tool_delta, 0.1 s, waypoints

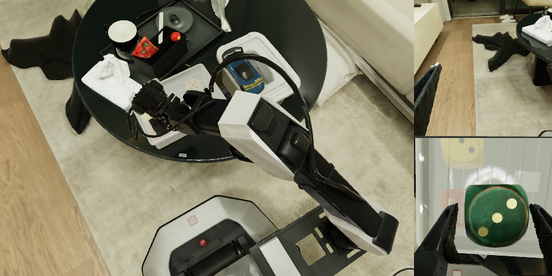R -113 644 310, -28 86 42, 83 0 56, 65. L -287 477 -206, -50 2 87, 87 3 50, 101. Camera 742, 0 93 36, 100 0 0

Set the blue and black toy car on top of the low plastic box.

R504500493501502501501
